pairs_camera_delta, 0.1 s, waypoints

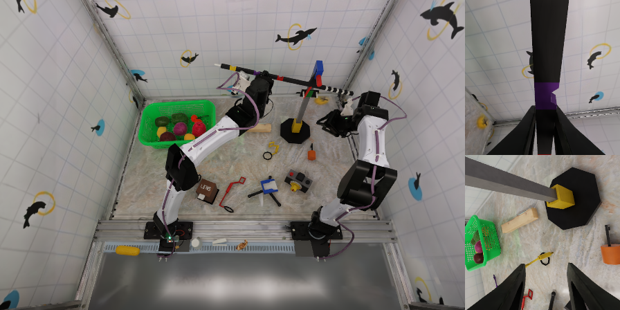R 366 -124 891, -43 -8 90, 74 54 41, 36. L 121 -298 812, 24 -83 50, 15 -48 -87, 14. Camera 945, -4 -50 -87

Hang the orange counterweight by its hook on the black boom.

R: position x=+5 y=+47 z=+52 rotation rx=-11.8 ry=+7.6 rz=-11.6 grip=-1 | L: position x=+1 y=-4 z=+3 rotation rx=+0.2 ry=-0.1 rz=+0.0 grip=-14
